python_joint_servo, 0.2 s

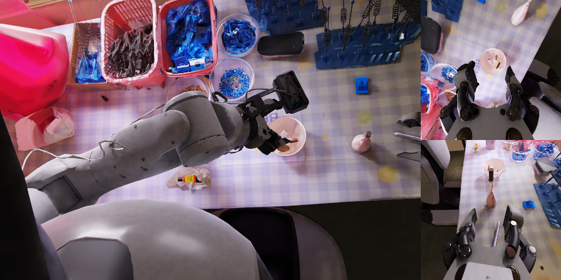R joints -12 -19 -37 -64 -83 -36 -75, 280 -354 84, 3 91 -42, 100 -3 0, 61. L joints 51 -82 -25 -106 60 7 -79, 297 -116 131, 21 -43 -88, -90 -44 0, 60. Camera 136 -181 861, 18 27 -95, 4 -96 -26
right.servo_j([-0.204, -0.325, -0.654, -1.124, -1.453, -0.624, -1.302])
right.gripper.move(0.061)
left.servo_j([0.884, -1.426, -0.434, -1.852, 1.041, 0.129, -1.386])
left.gripper.move(0.060)

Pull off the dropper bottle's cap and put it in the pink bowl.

finish()
